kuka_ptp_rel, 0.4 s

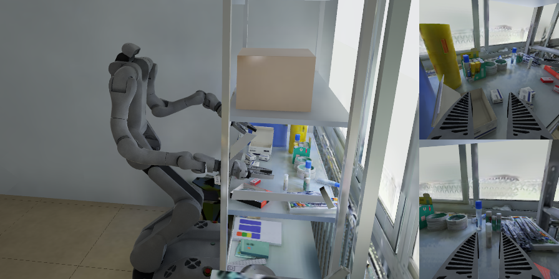R joints -90 -19 -1 -92 18 -7 3, 446 -291 82, 98 9 -18, 9 -100 0, 45. L joints 90 24 -6 -121 -11 45 -35, 359 163 137, 76 -51 -41, -56 -83 0, 78. Base. Camera 308 -1878 828, -9 94 -34, 100 9 0

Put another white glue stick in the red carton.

R: PTP_REL {A1 8.75, A2 1.98, A3 -2.75, A4 13.56, A5 -1.16, A6 4.40, A7 1.51}
R: GRIP(45.9)
L: GRIP(79.8)
